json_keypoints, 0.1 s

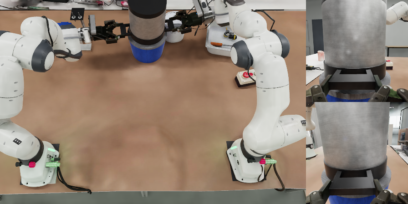R 674 -159 209, -15 97 -17, 99 15 -1, 77. L 636 104 209, 13 -99 3, -99 -13 0, 78. Camera -288 -23 1250, 42 -2 -91, -2 -100 2
{"right": {"points": [691.4, -276.2, 229.8, 625.6, -166.5, 209.3, 721.9, -152.2, 208.5]}, "left": {"points": [620.4, 222.9, 205.5, 587.6, 97.6, 208.8, 684.3, 110.3, 208.9]}}

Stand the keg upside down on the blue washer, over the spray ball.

{"right": {"points": [692.3, -276.9, 221.1, 646.5, -164.1, 200.6, 703.5, -155.8, 200.3]}, "left": {"points": [620.9, 222.4, 197.4, 609.1, 99.7, 201.1, 665.6, 107.5, 201.2]}}
